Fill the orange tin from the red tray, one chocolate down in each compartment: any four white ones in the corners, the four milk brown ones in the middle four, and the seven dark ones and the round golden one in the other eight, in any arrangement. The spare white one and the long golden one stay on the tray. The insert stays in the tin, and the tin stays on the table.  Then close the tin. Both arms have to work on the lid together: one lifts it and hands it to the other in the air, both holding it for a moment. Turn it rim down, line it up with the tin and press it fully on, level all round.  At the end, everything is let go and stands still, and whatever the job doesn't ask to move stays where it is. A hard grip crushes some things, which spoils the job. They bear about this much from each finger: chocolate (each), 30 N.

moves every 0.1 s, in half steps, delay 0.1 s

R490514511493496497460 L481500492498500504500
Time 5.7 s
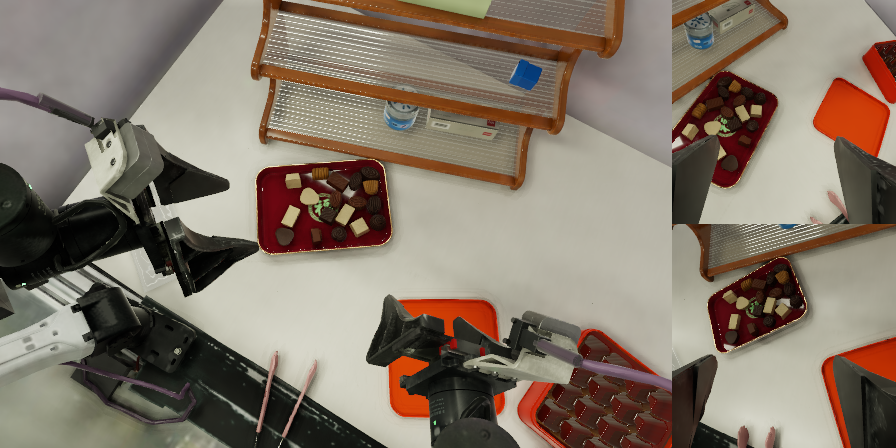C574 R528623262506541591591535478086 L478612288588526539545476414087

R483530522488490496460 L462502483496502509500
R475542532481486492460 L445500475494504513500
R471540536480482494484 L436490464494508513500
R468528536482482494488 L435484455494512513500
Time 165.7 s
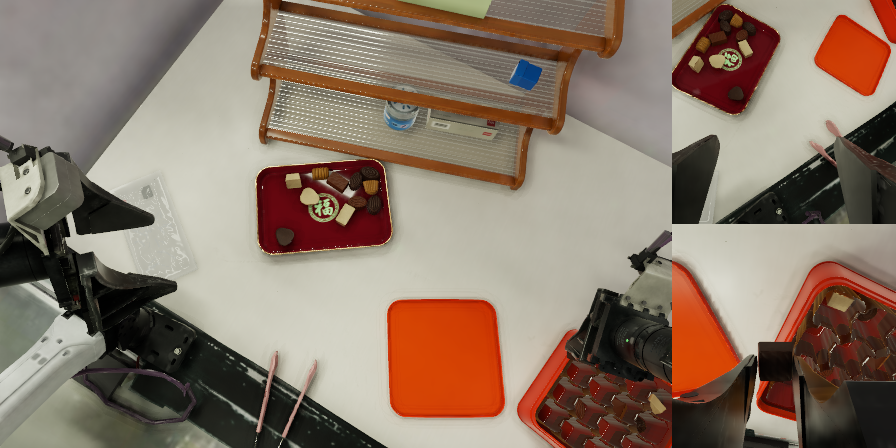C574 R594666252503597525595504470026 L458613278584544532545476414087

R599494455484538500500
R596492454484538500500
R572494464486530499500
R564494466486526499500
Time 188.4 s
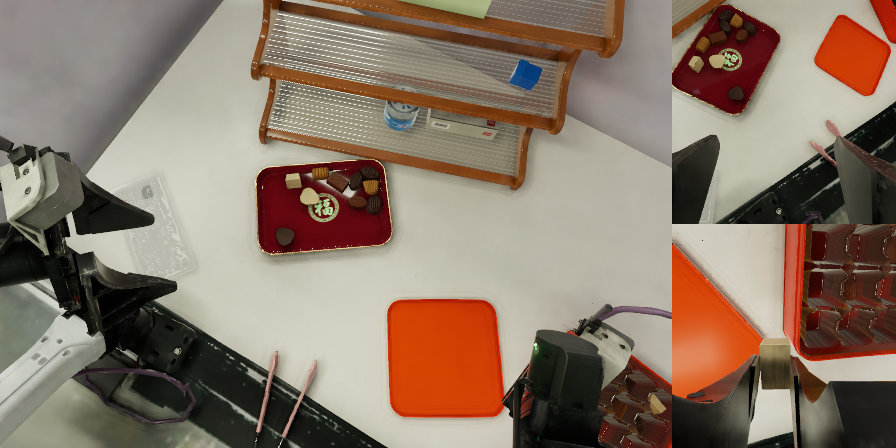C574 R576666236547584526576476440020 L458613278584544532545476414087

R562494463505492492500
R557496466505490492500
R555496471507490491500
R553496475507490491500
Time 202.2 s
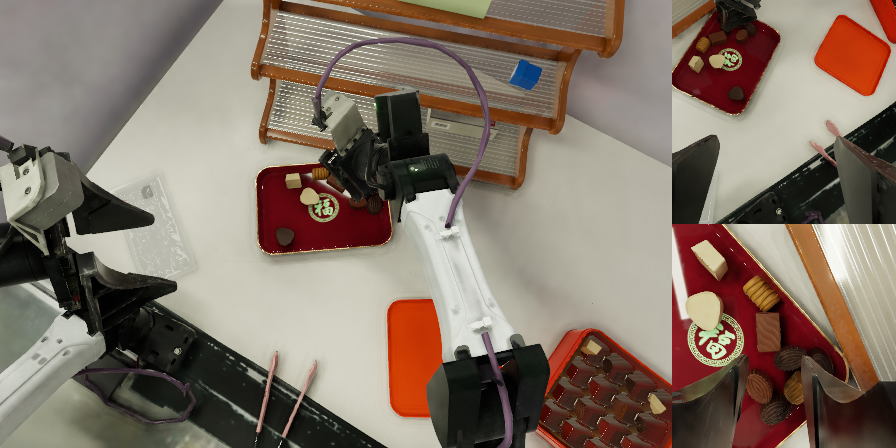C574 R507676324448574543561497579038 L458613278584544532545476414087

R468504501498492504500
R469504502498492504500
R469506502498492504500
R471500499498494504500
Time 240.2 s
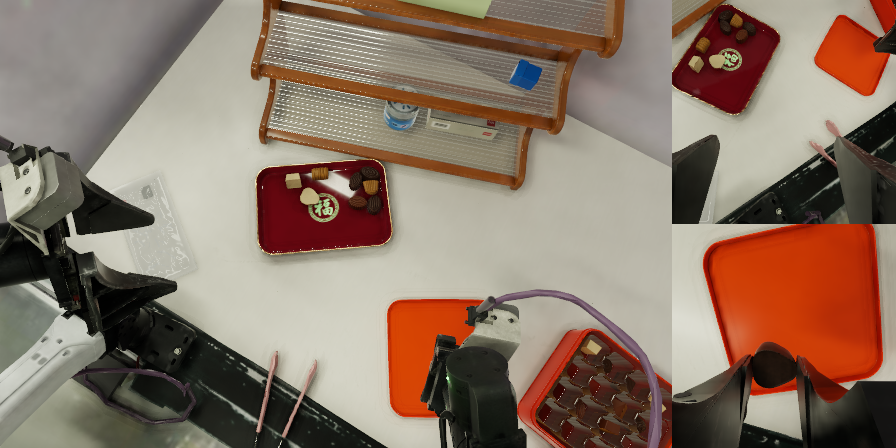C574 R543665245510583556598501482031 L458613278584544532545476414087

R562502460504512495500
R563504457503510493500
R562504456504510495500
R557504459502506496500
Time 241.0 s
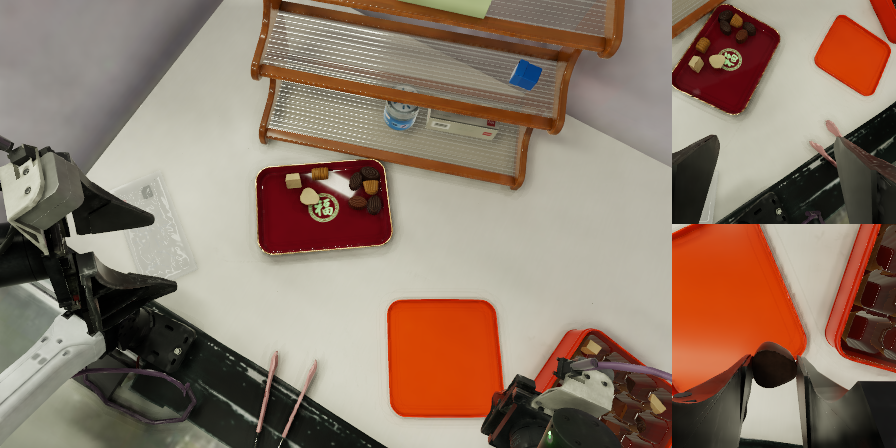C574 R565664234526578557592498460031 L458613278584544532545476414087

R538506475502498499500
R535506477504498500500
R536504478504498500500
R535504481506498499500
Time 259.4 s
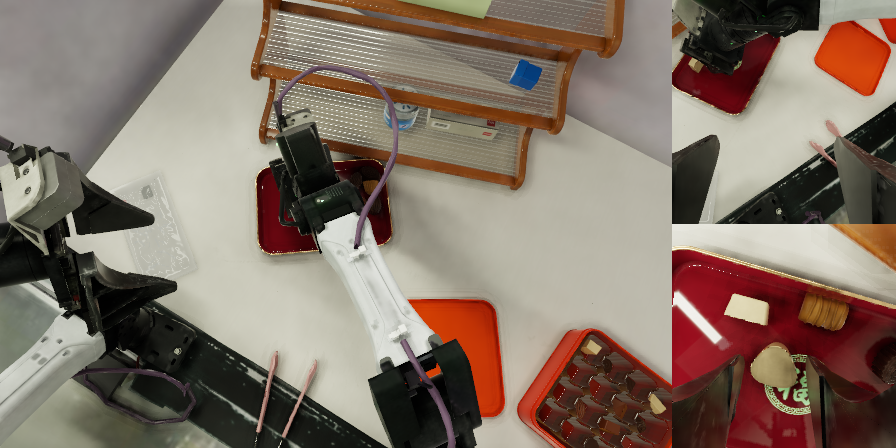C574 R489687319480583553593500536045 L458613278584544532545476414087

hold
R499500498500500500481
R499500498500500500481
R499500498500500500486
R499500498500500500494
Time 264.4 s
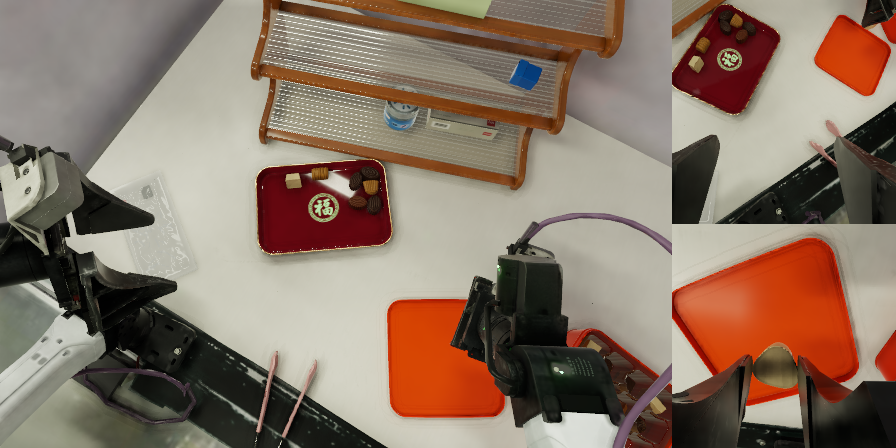C574 R555667257512595530594500465033 L458613278584544532545476414087

R561490426491518508500
R558492425491516508500
R557490428492514510500
R556492427492514510500
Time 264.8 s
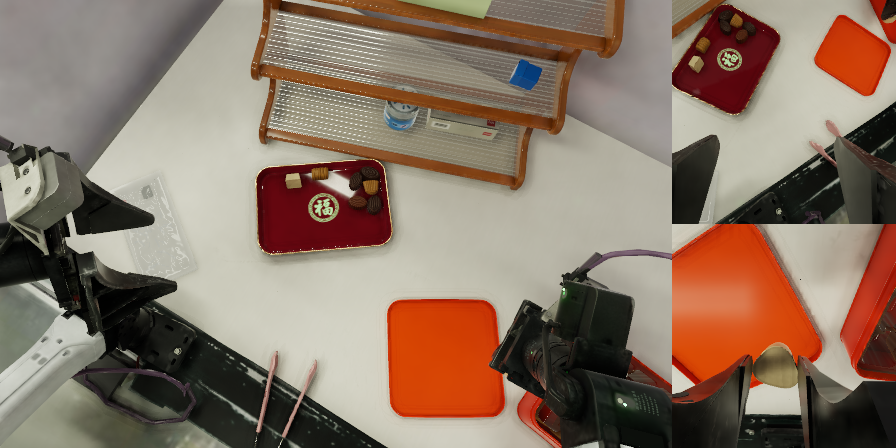C574 R568666247514596524587499451033 L458613278584544532545476414087

R553490429492512510500
R529492447493506509500
R523492453495502508500
R517492459495502508500
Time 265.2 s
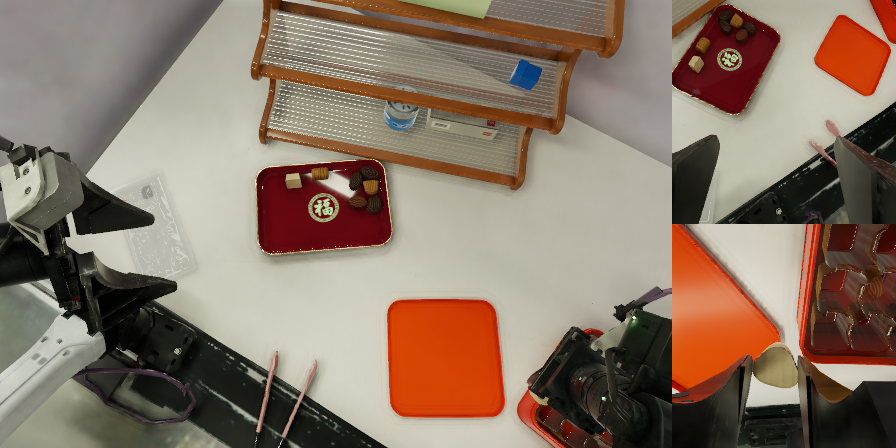C574 R578666239515597518581499441033 L458613278584544532545476414087

R520492460497502507500
R518492464497504507500
R509496472500498507500
R503498477500496507500
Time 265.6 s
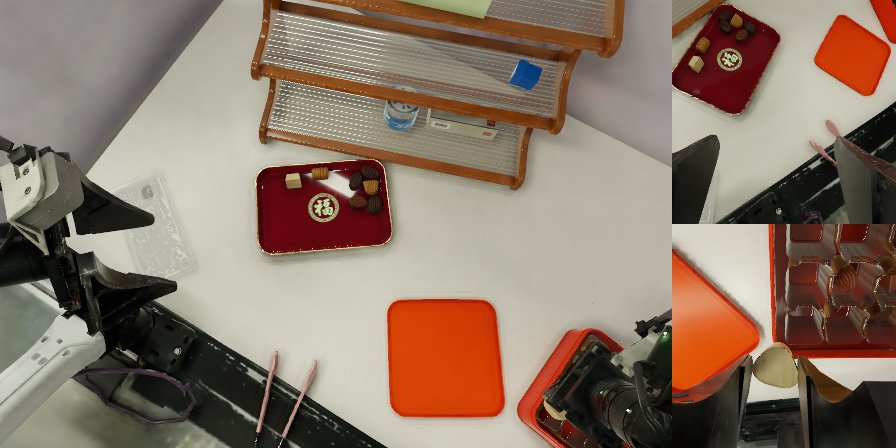C574 R583666234515598515578498437032 L458613278584544532545476414087

R502502480501496506500
R500504481501496506500
R499506482501496506500
R501504486502496503500
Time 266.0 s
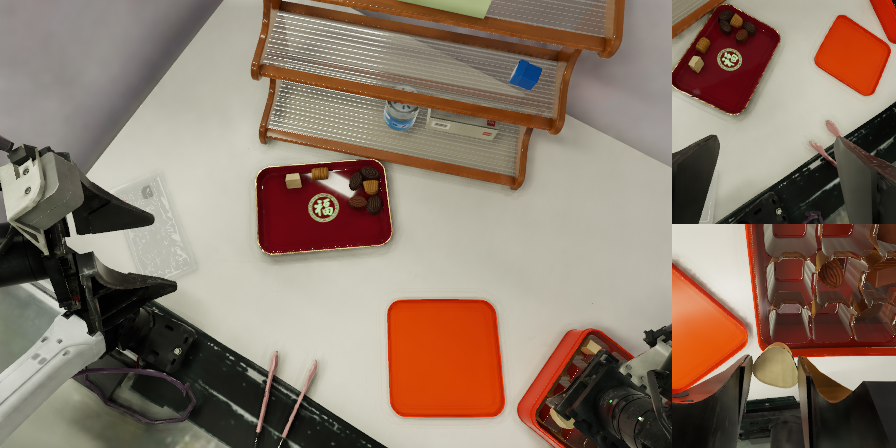C574 R585667231514598514577498436032 L458613278584544532545476414087

R503504489502496503500
R500502493504494502500
R499498498504494502500
R494498501505494504500
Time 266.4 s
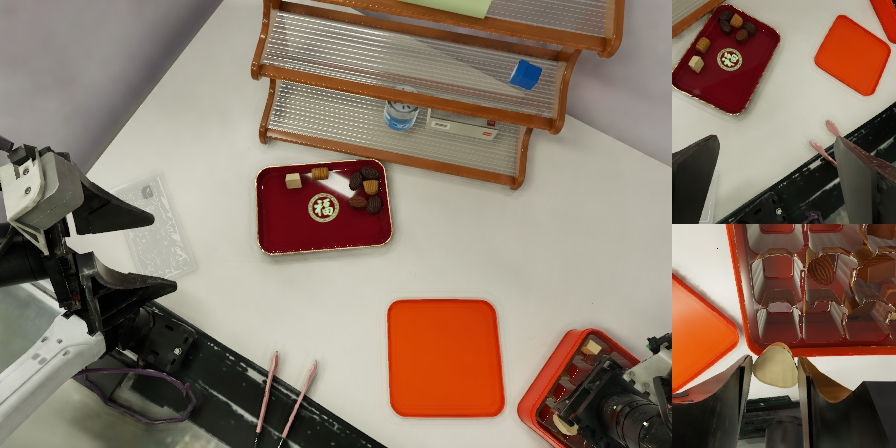C574 R587668229514598512576498435032 L458613278584544532545476414087

R492496502505494504500
R492496502505496504500
R492496502505496504500
R494496501504496502500
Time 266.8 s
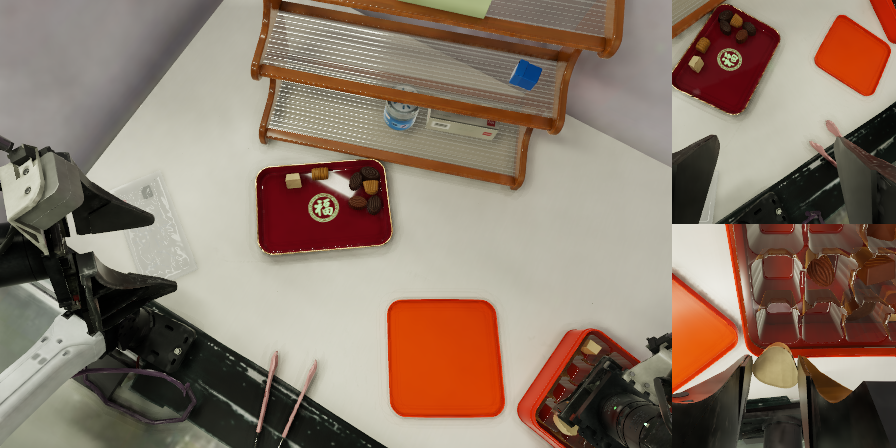C574 R587668229513598513577498436032 L458613278584544532545476414087

R496496500
R497496499
R497496499
hold
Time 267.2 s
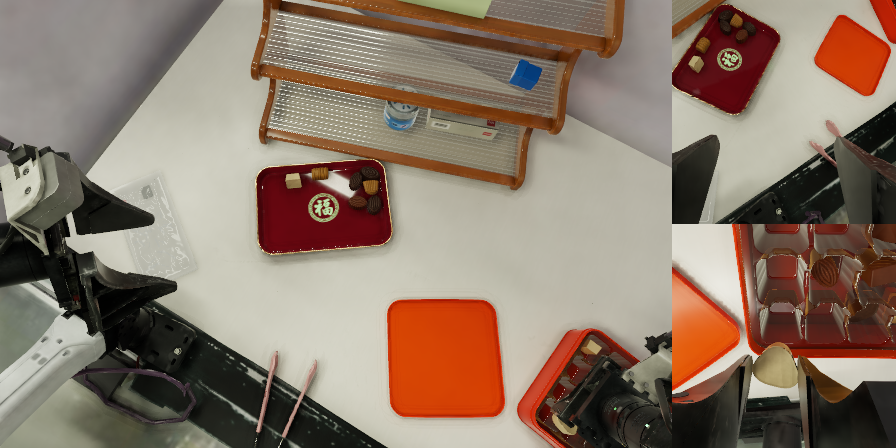C574 R586668229512598514578499437032 L458613278584544532545476414087

hold
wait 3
R501506497
R503512493
R504512495
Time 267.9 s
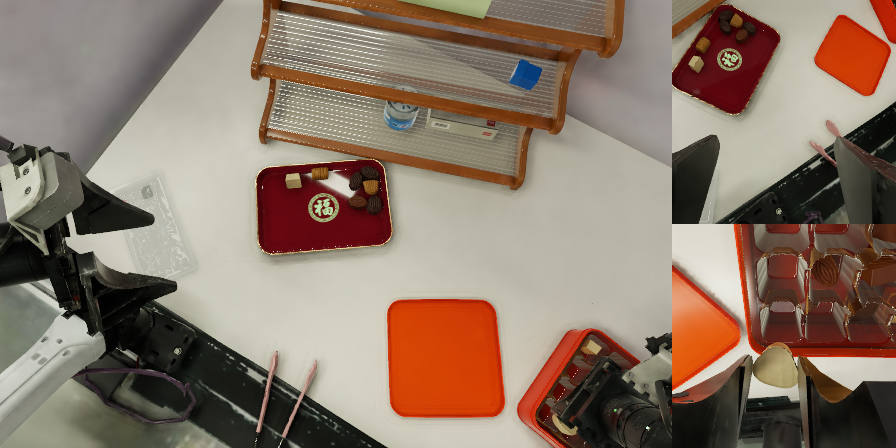C574 R586668229512598514578500437032 L458613278584544532545476414087

R506514499
R509514504
R508512505
R508514505
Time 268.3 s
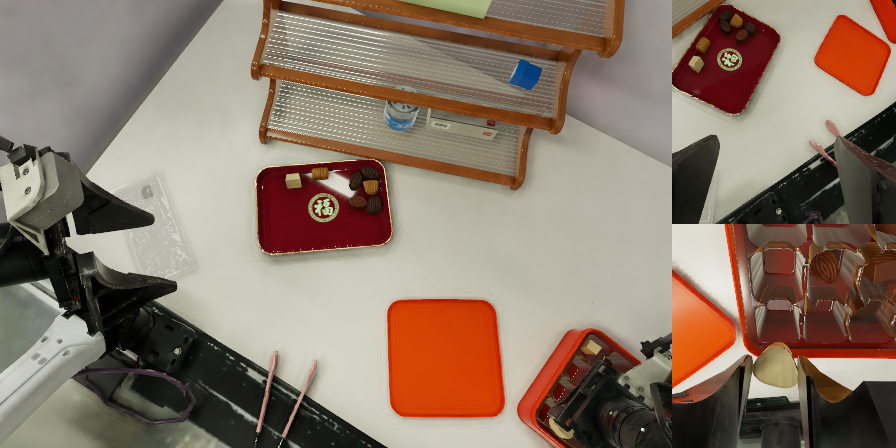C574 R586670228511598513578499437032 L458613278584544532545476414087

R509514507
R509514507
R507516508
R507518508
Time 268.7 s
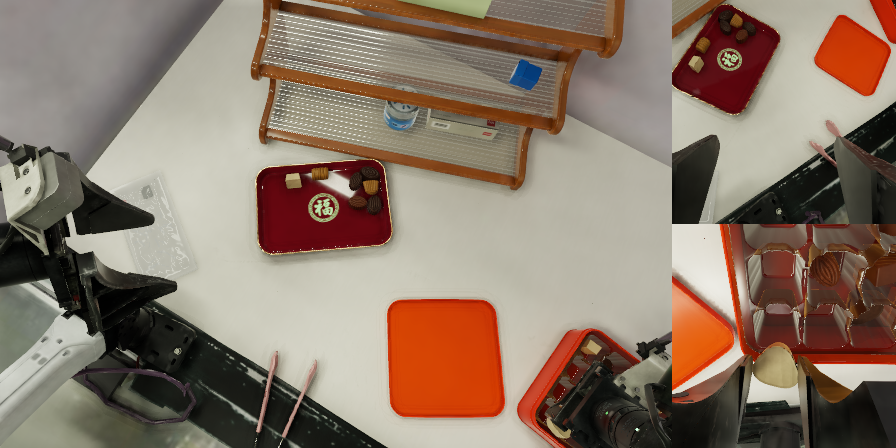C574 R586672227512598513578499437032 L458613278584544532545476414087

R507516508
R507518508
R507520508
R507520508
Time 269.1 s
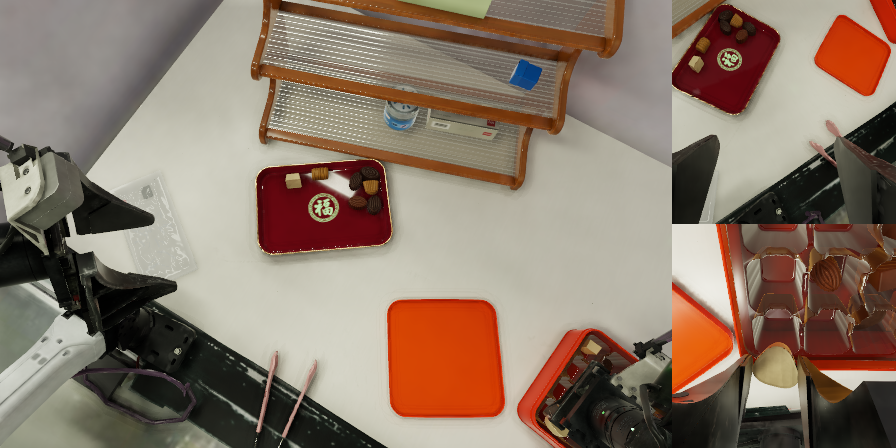C574 R586674228512598514578499437032 L458613278584544532545476414087

R506522506
R507522508
R506520506
R506516506
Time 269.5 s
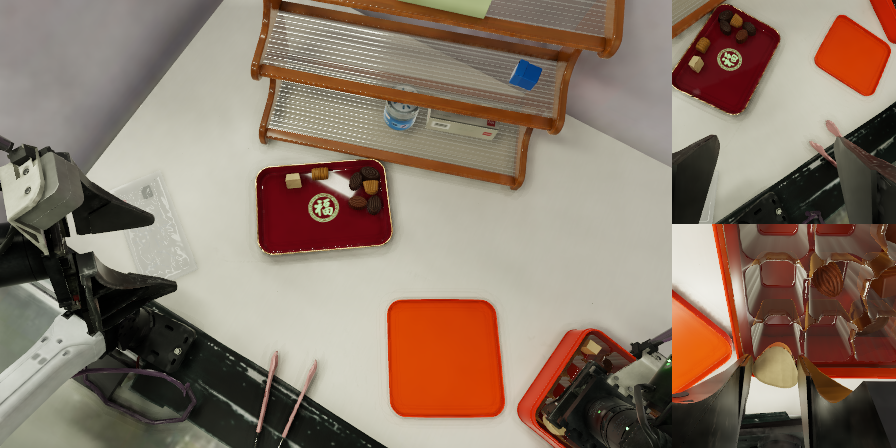C574 R586676228513598515578499437032 L458613278584544532545476414087

R506512506
R506510506
R505510504
R505510504
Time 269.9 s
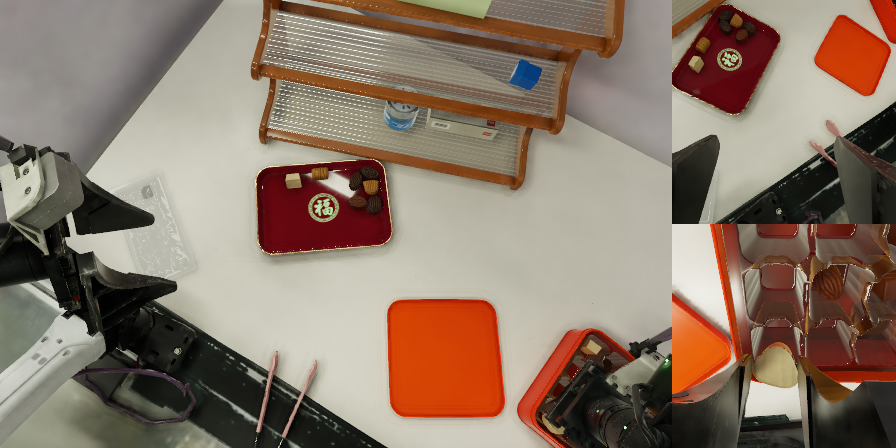C574 R586676228513598515578499437032 L458613278584544532545476414087

R504508502
R504504502
hold
hold
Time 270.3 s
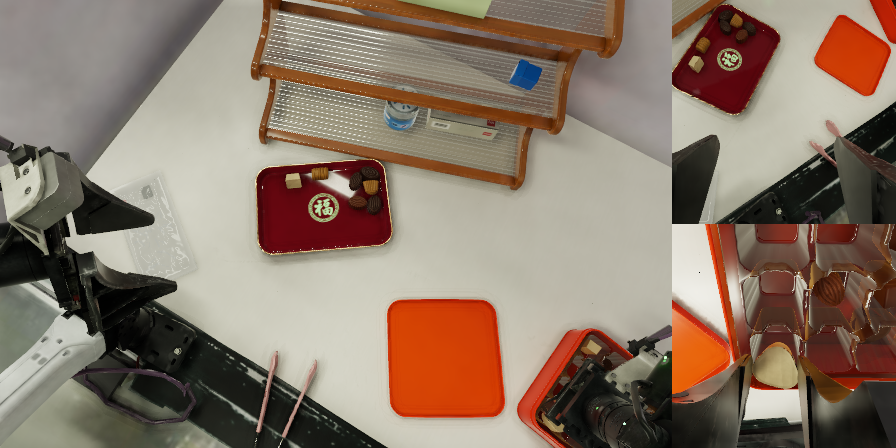C574 R587678228512598514578499437032 L458613278584544532545476414087

hold
hold
R500498500500500500514
R500498500500500500505
hold
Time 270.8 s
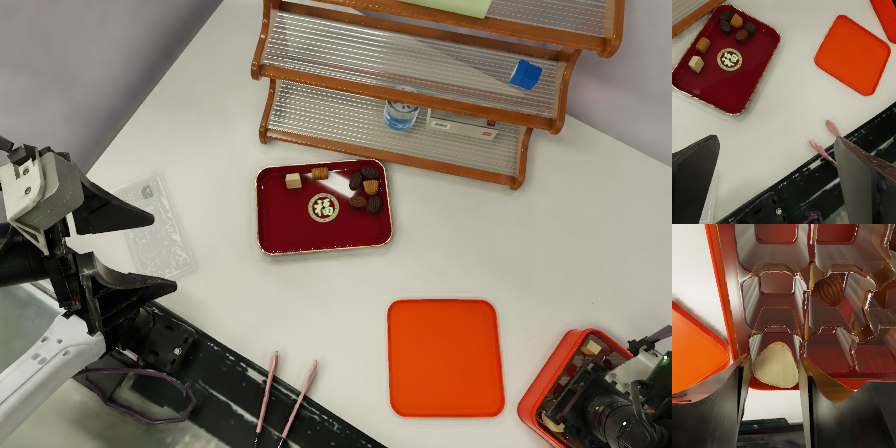C574 R587678228512598514578499437038 L458613278584544532545476414087

R500498500500500500495
hold
hold
hold
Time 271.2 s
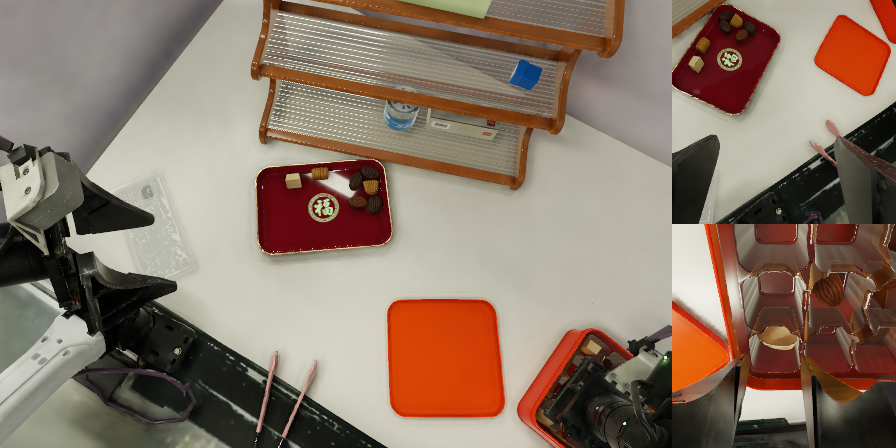C574 R587678228512598514578499437038 L458613278584544532545476414087

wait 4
R500488500
R500478500
R500466500
R502456503
R501442509
R496430509
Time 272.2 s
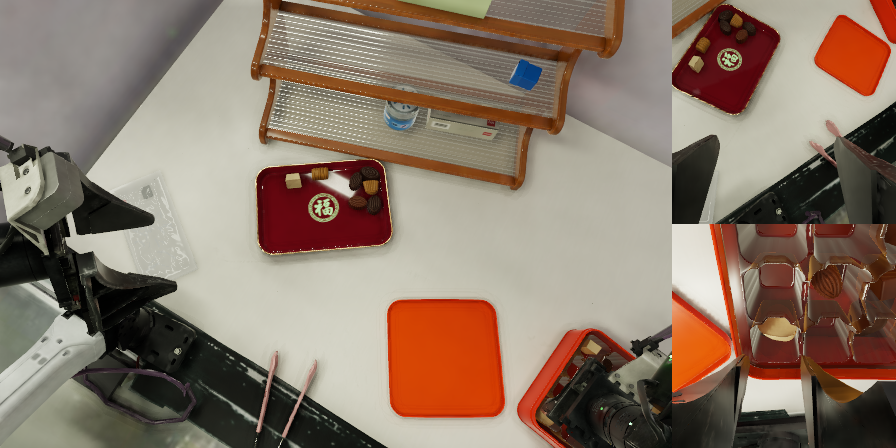C574 R587675228511599513578499437038 L458613278584544532545476414087

R484430524506502499500
R473436533506506499500
R459450544507508500500
R453456549507510500500
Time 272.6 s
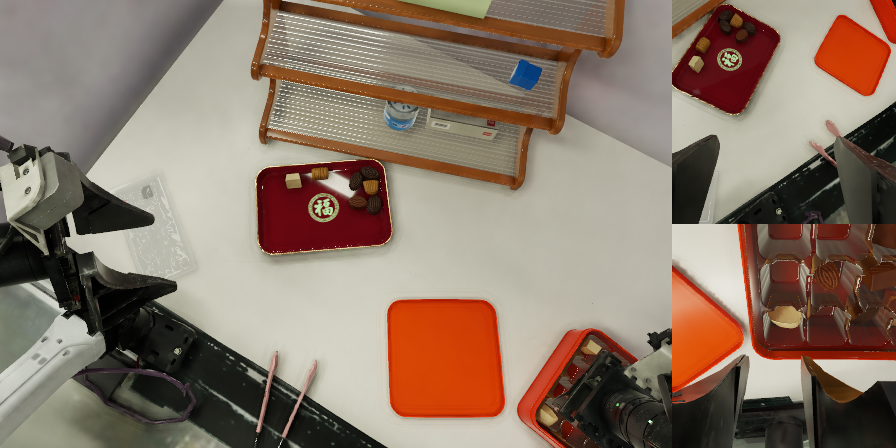C574 R585666232512598515578500438038 L458613278584544532545476414087

R451464555509516499500
R453468561511520498500
R451480569511524498500
R451488574511528496500
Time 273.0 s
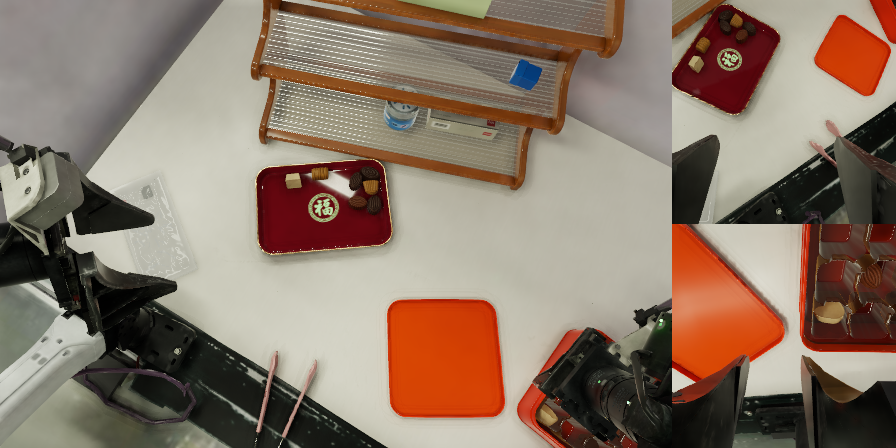C574 R578662240511598519576504436038 L458613278584544532545476414087

R451494578513532494492
R454494586516534492492
R460490592520536490494
R461490598523538491500
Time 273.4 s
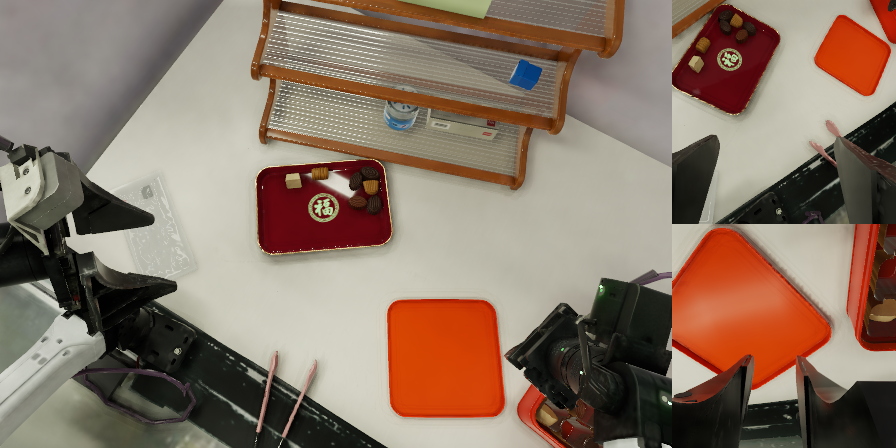C574 R568662249512597520570506429030 L458613278584544532545476414087

R461490598523538491500
R458492597523538491500
R458492597522536489500
R458492597523536488500
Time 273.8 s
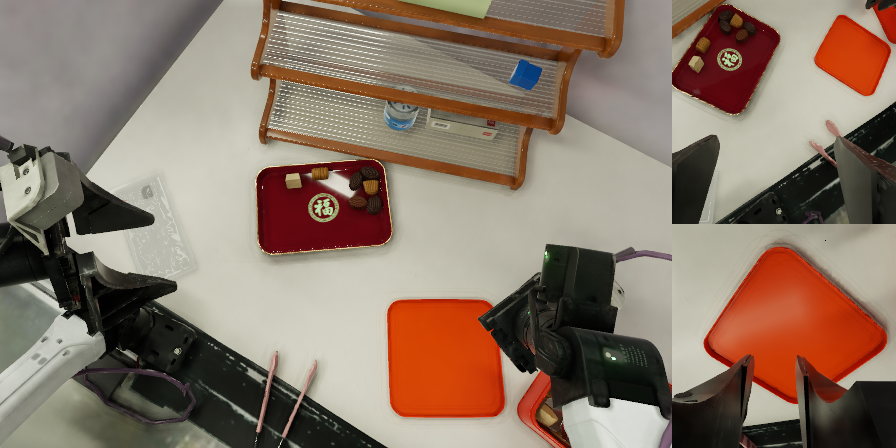C574 R560663261516596524561510421030 L458613278584544532545476414087

R458492597523536488500
R460492596523536488500
R461492594523534488500
R462494593523534488500
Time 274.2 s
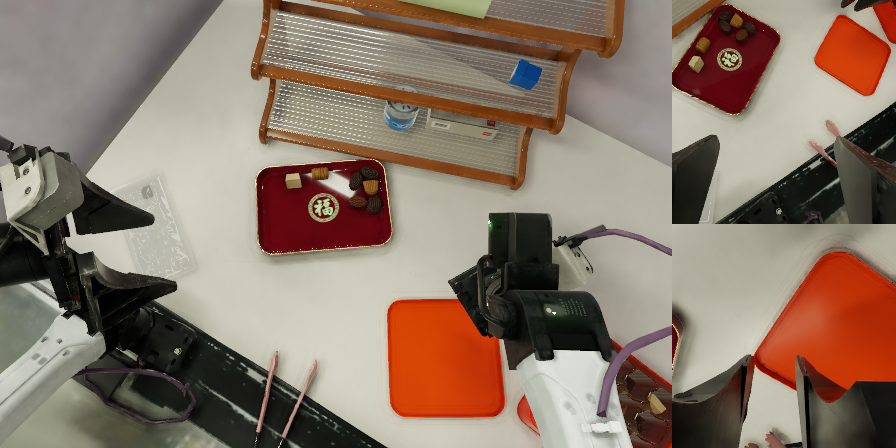C574 R552664273521594527552513415030 L458613278584544532545476414087

R462494588522532489500
R463494585521532488500
R464494580521530488500
R466494572518528487500
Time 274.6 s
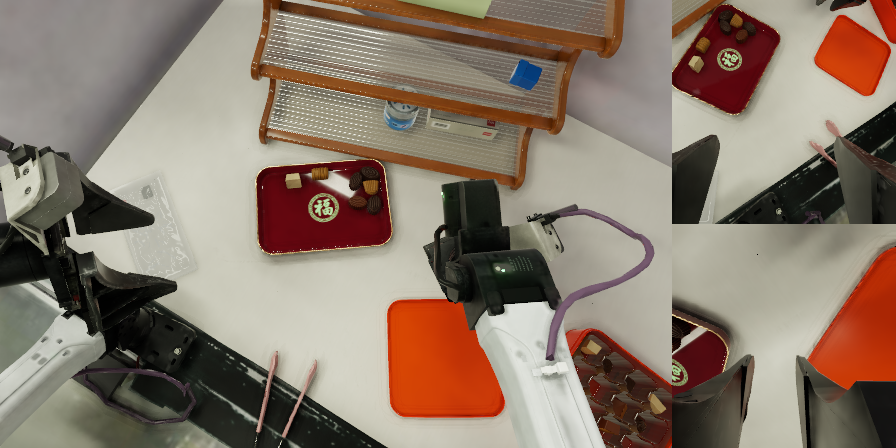C574 R545666285526592530542517411030 L458613278584544532545476414087

R469496565516526488500
R472494561514526489500
R473496556513526487500
R473496551513524487500
